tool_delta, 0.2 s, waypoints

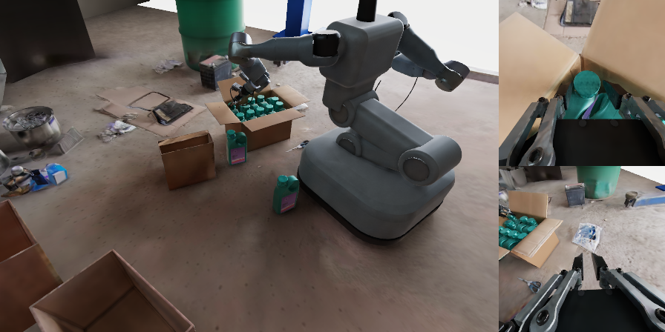R 567 744 1643, -62 59 51, 64 1 77, 18. L -110 884 1516, -57 76 31, 48 0 88, 56. Camera 1105, 0 68 73, 100 0 0

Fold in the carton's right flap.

R500500500500500500482 L500500500500500500501
